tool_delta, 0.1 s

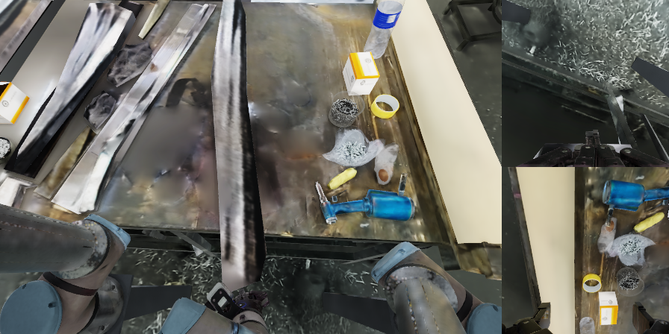R 510 324 277, 4 87 49, -100 2 4, 88. L -39 738 -28, -12 94 33, -94 0 -33, 0. Camera 760, -2 90 44, 100 2 0

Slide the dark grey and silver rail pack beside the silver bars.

L489500504500500500501
